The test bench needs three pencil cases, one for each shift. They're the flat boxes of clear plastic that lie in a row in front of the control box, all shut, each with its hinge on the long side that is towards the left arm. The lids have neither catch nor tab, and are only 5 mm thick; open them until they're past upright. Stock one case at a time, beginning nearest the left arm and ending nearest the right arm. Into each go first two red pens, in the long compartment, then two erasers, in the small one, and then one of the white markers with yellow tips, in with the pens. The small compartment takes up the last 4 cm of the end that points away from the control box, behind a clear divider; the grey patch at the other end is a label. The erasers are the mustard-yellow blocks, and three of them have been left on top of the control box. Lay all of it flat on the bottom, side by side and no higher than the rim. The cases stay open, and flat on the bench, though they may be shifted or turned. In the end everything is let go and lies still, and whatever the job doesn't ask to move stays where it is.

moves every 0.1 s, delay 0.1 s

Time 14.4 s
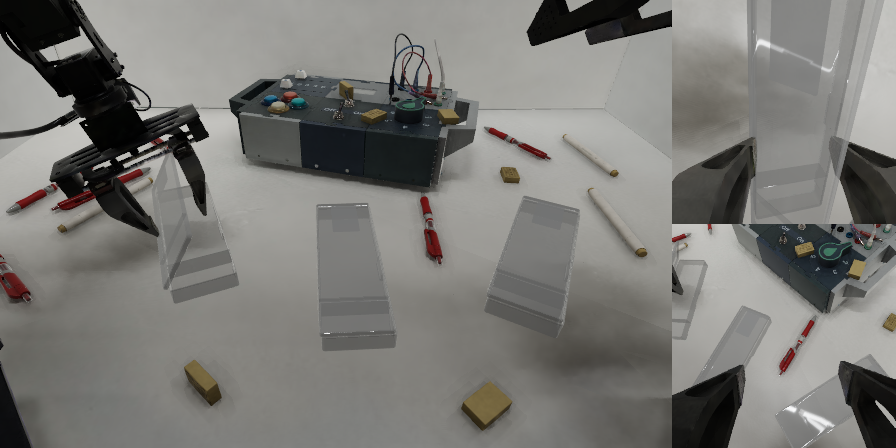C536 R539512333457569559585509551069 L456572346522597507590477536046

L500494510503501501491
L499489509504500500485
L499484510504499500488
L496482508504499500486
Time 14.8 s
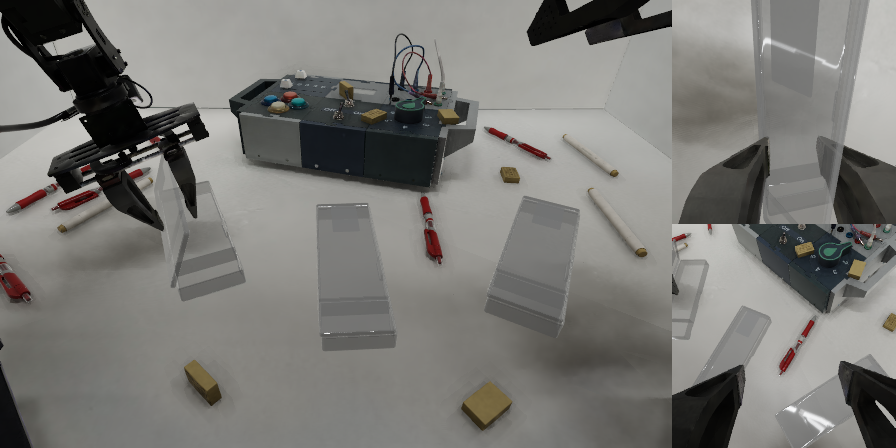C536 R539512333457569559585509551069 L455570346521598507591478534026

L494482507503499500491
L492486505503499500489
L491489504503499500493
L491492503503499500493
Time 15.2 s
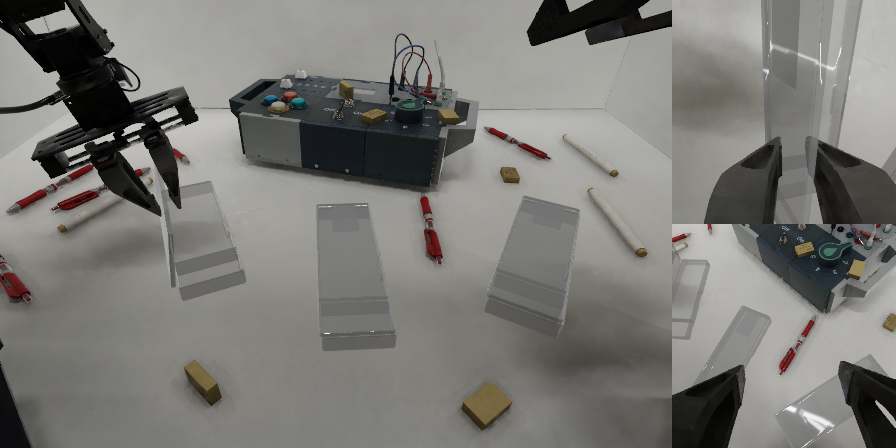C536 R539512333457569559585509551069 L453567345521598507591478534012

L490493503
L490495503503499500490
L490496503503499500493
L492498503505499493500
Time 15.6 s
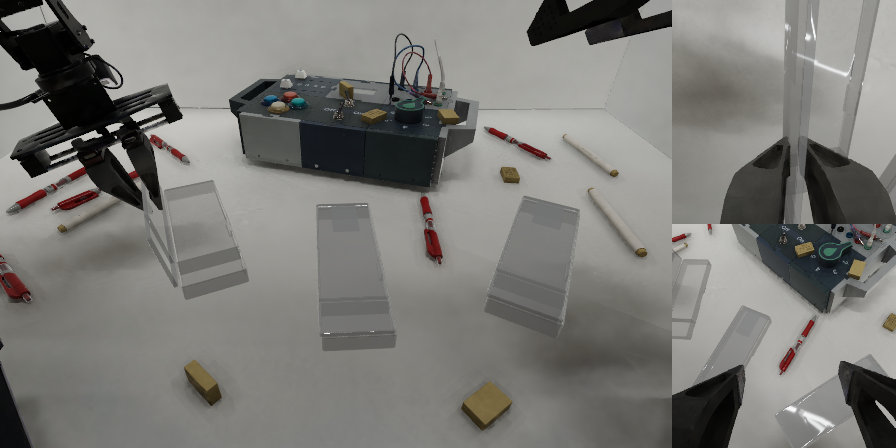C536 R539512333457569559585509551069 L450566344521597507591478534004

L493499504508499486500
L493500505510496482500
L493501505510494481497
L495502504508494481497
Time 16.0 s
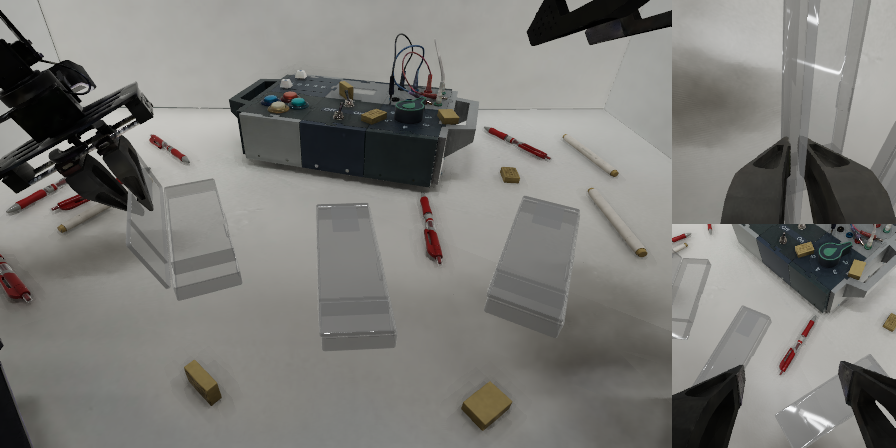C536 R539512333457569559585509551069 L448566344537592515587460528004

L495503503507495480497
L497502503504495487524
L498501504502496494524
L500500503501498499518
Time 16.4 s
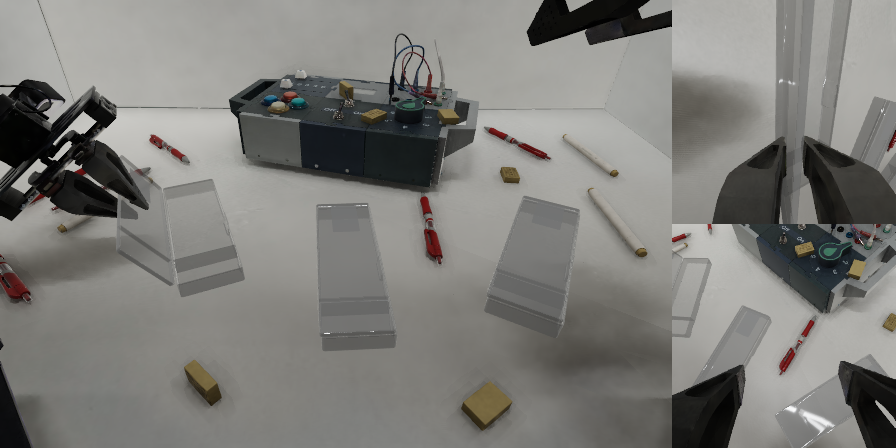C536 R539512333457569559585509551069 L447566345553581524577442528024

hold
hold
hold
hold
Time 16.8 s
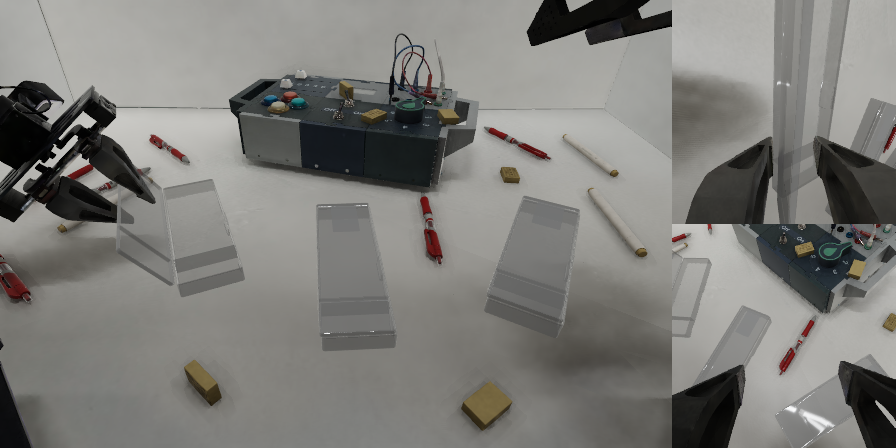C536 R539512333457569559585509551069 L447566345553581524576442528027

L494492499
L490484496
L486469497
L486459496
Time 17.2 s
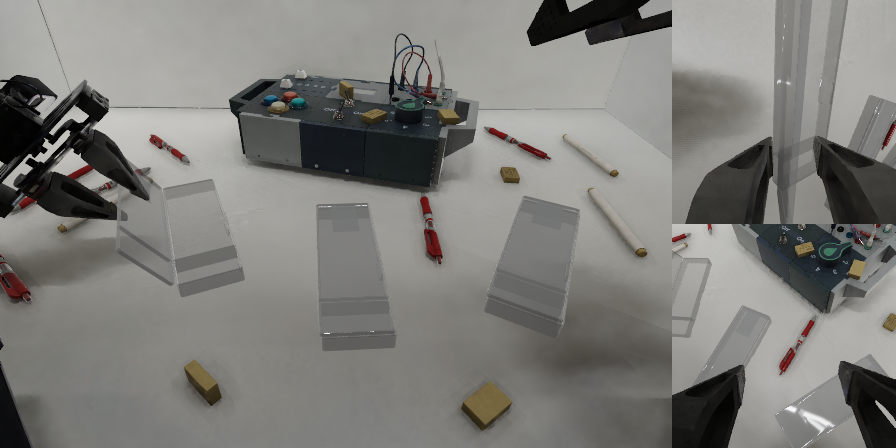C536 R539512333457569559585509551069 L445562343553581523576442529027

L490454499
L493454502
L495469504
L495484506
